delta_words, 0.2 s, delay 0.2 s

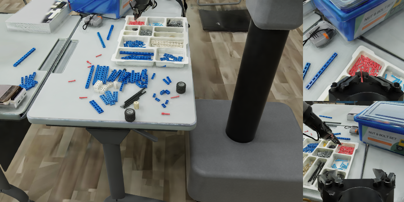R 121 446 1263, -79 60 -14, -17 1 99, 88. L -69 519 1167, -27 83 50, 87 -2 50, 3. Camera 568, 0 64 77, 100 0 0

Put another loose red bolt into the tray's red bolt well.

L left 3 down 14 away 8 cw 2 tipleft 1 close 3
